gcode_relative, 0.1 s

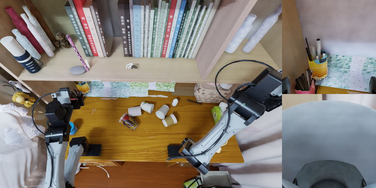R 139 -545 487, 33 -89 -32, -93 -36 2, 68. L 241 344 299, 97 14 -21, 14 -99 0, 86. Camera -150 -37 911, 54 0 -84, 1 -100 1

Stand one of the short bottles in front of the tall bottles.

T1 G91 G1 X0.0 Y0.0 Z0.0 A0.0 B0.0 C0.0 S27.3
T2 G91 G1 X0.0 Y0.0 Z0.0 A0.0 B0.0 C0.0 S87.0
